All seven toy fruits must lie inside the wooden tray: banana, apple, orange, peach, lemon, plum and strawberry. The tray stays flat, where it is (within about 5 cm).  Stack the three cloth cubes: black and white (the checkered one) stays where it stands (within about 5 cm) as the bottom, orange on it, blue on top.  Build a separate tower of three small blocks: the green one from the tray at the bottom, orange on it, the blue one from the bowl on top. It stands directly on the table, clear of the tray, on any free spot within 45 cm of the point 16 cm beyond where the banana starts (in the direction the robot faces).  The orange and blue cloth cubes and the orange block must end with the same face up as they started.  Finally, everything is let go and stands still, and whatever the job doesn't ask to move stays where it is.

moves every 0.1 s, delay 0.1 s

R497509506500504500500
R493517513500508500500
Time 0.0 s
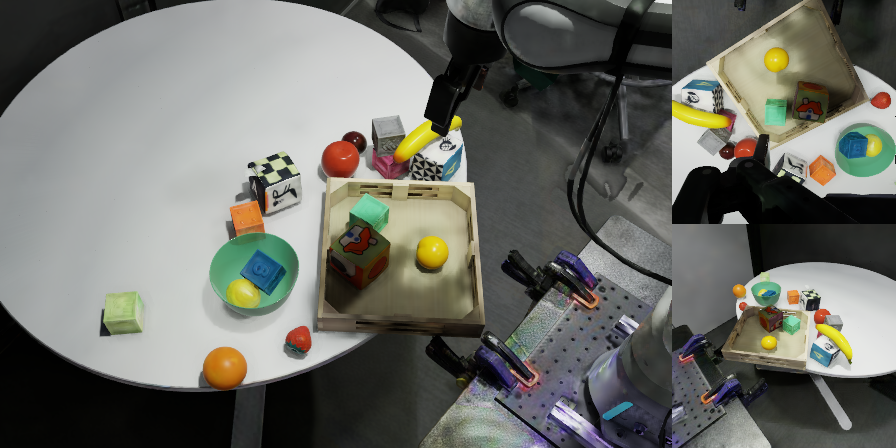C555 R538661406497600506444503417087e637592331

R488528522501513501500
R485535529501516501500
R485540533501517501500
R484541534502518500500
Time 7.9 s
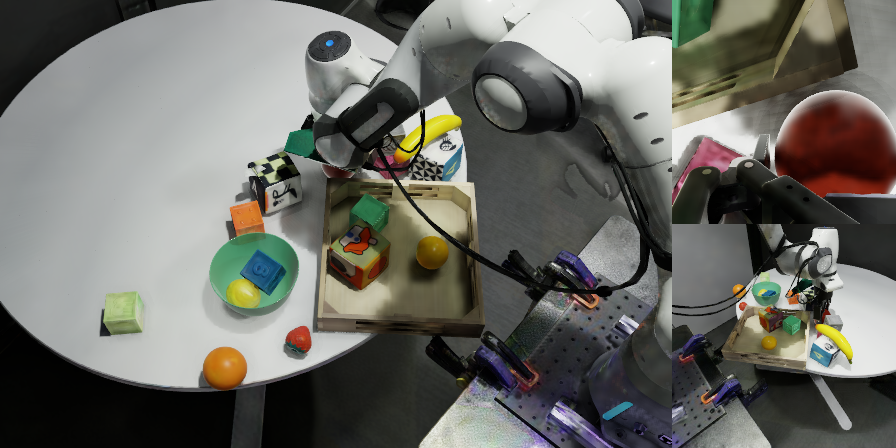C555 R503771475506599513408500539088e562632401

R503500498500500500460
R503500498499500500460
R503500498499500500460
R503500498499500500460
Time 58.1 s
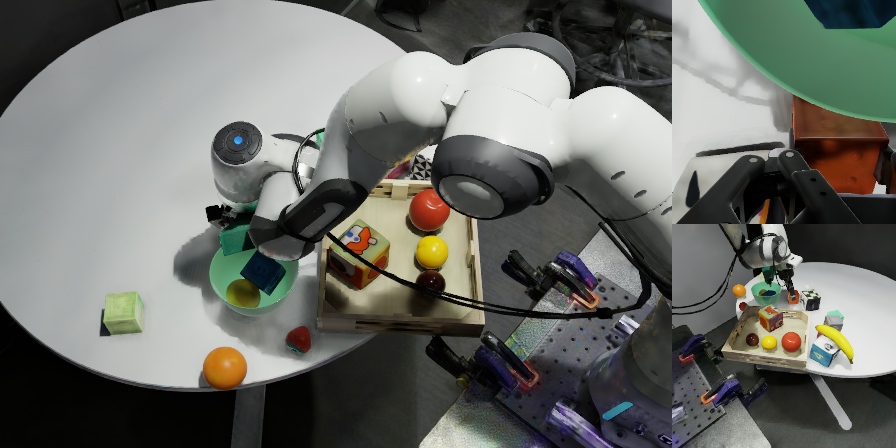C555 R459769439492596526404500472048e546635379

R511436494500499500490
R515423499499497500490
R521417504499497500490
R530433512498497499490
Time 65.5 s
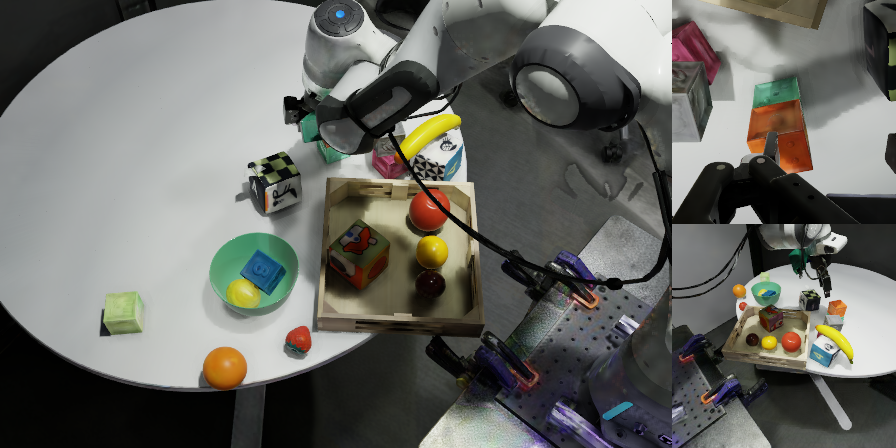C555 R493741472491595529402496483077e566613387

R504494459499514499500
R502495460499515499495
R501496460500516499495
R498496455500517500500
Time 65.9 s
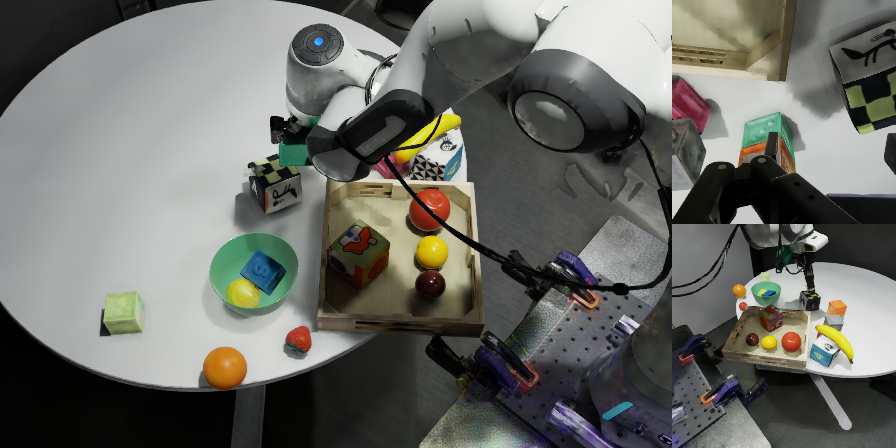C555 R489741460494595530400496495074e563612379

R500496462500514500500
R499496460500514500500
R500496460500516499500
R498497457500517499500
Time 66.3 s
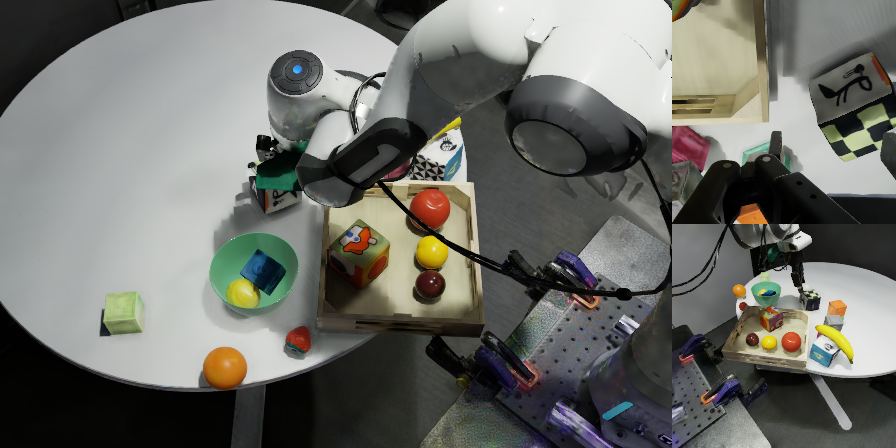C555 R484743449497595531400494507072e560612373

R500496464500514499500
R498497464500514500500
R497498464500516500500
R495500460500517500500
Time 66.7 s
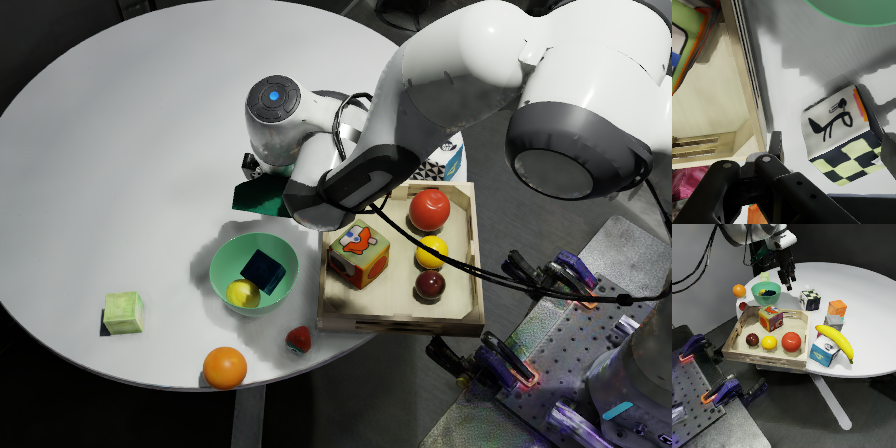C555 R480743438499595531402493518072e558611367

R498500467500514499500
R495501466501515499494
R492501466501516499494
R488502462501518500500
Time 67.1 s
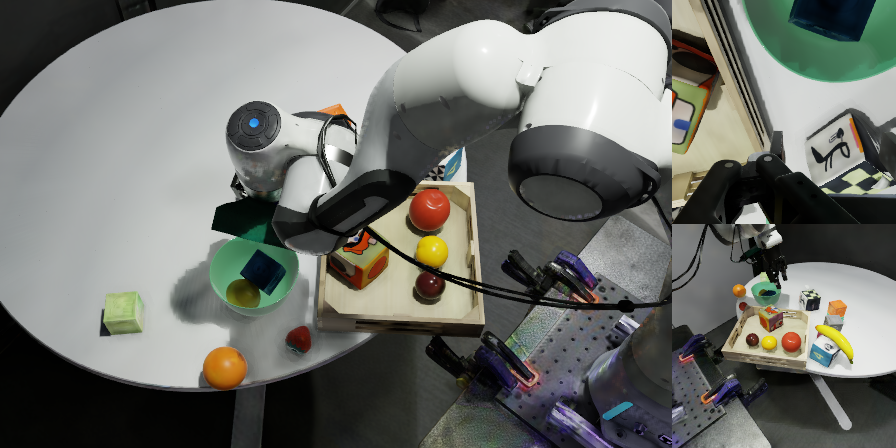C555 R477744427502595531405493530068e557612362

R490501470501514500500
R489502470501514500500
R491502473500514500500
R491502475500514500500
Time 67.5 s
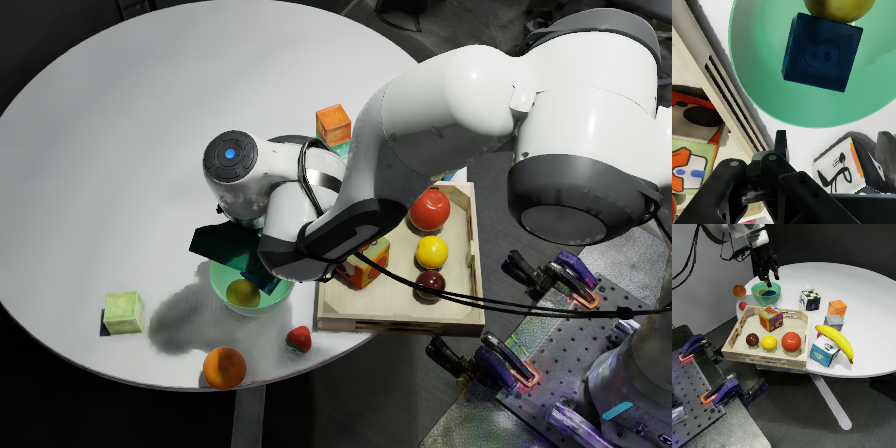C555 R472745416505595531409492540065e555613357

R491501477500513500500
R493500480500512499500
R497499487500510499500
R498499489500509499500
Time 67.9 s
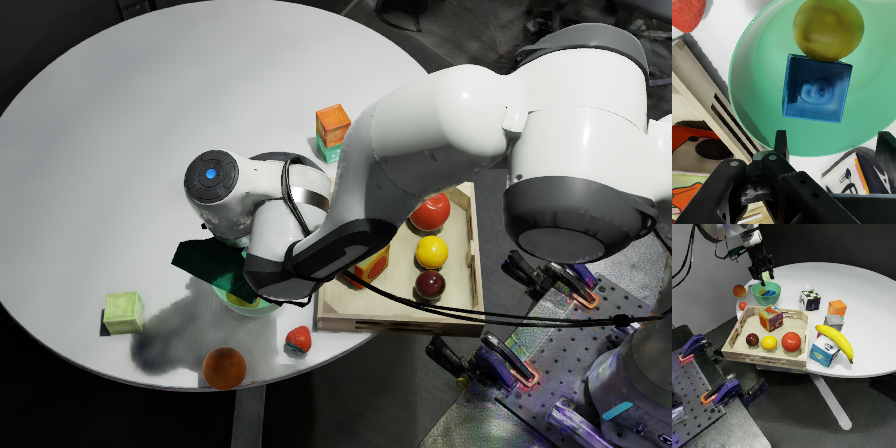C555 R469746409507595531412491548065e553614354

R499499491500508499500
R499499490500508499500
R499498490500507499500
R499498489500507499500
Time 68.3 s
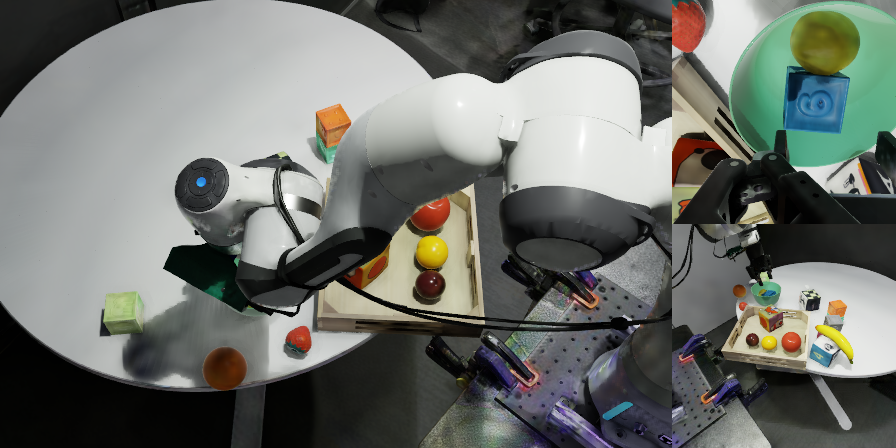C555 R468747407508595531414491551065e552616353

R499498489500507499500
R500498490500507499500
R501498493500506499500
R502498496500505499500
